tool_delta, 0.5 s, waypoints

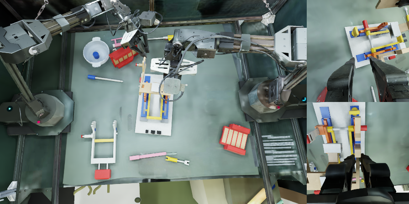R 60 686 264, -3 98 -19, 99 0 -12, 6. L -36 710 394, 52 72 -45, -28 -35 -89, 25. Camera 861, -1 97 26, 100 1 0

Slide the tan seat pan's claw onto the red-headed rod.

R509500544499502496494 L508502491501502502501
